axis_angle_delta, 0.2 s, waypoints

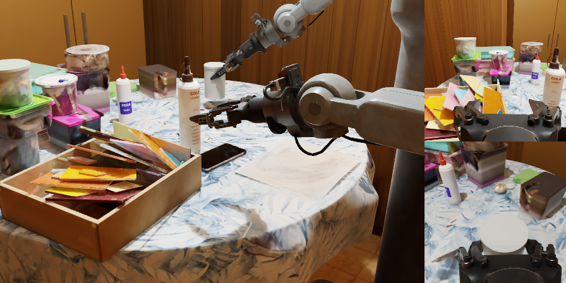R 713 -326 119, 71 34 -62, 43 -90 1, 73. L 411 209 205, 95 -15 -26, -15 -99 1, 89. Camera -79 995 539, 47 -79 -40, -86 -52 0

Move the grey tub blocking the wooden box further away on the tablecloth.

right position: 3.1 -3.2 -3.4; rotation: -0.06 -0.14 -0.99 3.8; gripper: 3.2
